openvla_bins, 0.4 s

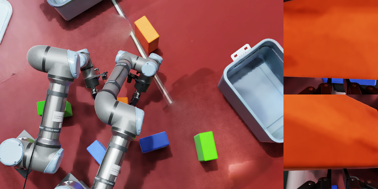R -62 68 2318, -45 85 28, 1 -31 95, 24. L -230 65 2318, 32 94 8, 0 9 -100, 24. Camera 2411, 0 -17 -99

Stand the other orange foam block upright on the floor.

153 140 91 128 128 128 69 103 113 96 128 128 128 70
